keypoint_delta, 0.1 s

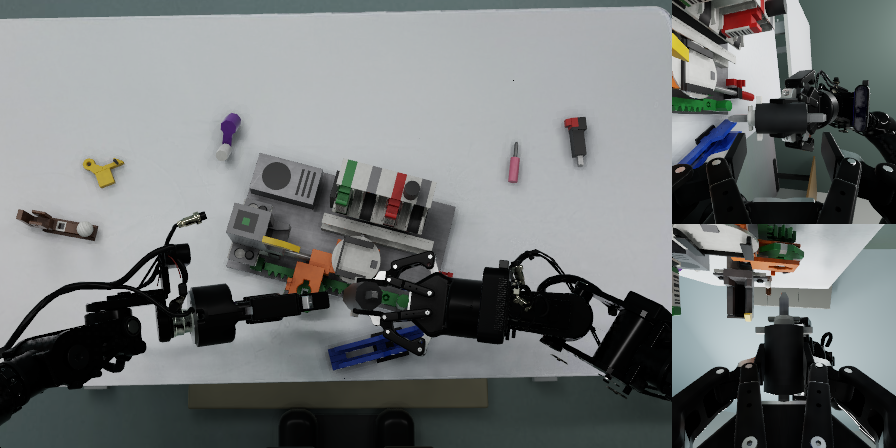R 38 1085 130, -96 25 14, -13 5 -99, 37. L -24 1065 121, 96 25 15, 26 -96 -9, 70. Camera 1243, 0 98 21, 100 0 0

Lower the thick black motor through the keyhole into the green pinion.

R500500500495502463505498536 L493501498501496501498504500
